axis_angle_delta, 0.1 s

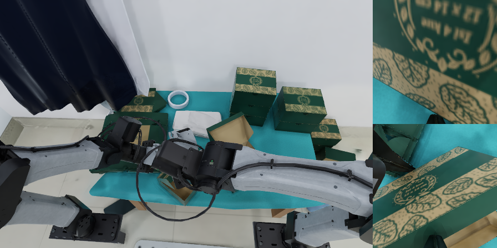R 151 3 164, 45 24 -86, 43 -90 -3, 0. L 204 74 60, 9 -75 -66, -96 10 -26, 0. Camera -84 -34 738, 54 6 -84, 6 -100 -4

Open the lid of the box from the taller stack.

right position: 0.1 -0.2 -0.7; rotation: -0.98 0.18 -0.01 2.7
left position: 0.0 -0.1 0.0; rotation: -0.36 0.80 -0.48 0.8
